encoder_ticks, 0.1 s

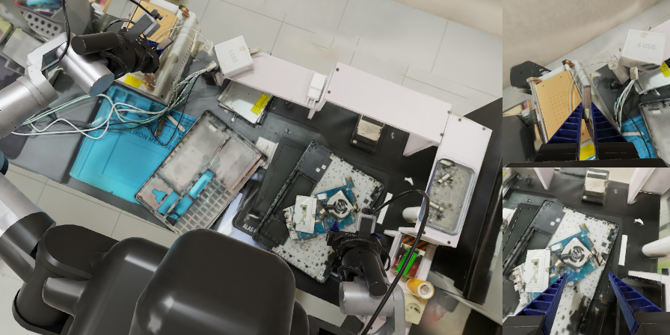R joints 28 -38 3 -137 -26 59 -81, 256 -285 74, 56 12 -82, 21 -98 0, 81. L joints -40 81 -48 -92 75 33 92, 512 360 168, 62 -19 -76, -44 -89 -13, 19. Camera 180 -25 1123, 12 5 -99, 35 -94 0
2361,1613,2086,487,1749,2724,1124,81,1588,2965,1505,1005,2903,2422,3091,19

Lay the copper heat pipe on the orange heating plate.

2356,1638,2113,471,1785,2743,1134,81,1582,2958,1506,1048,2950,2421,3147,0
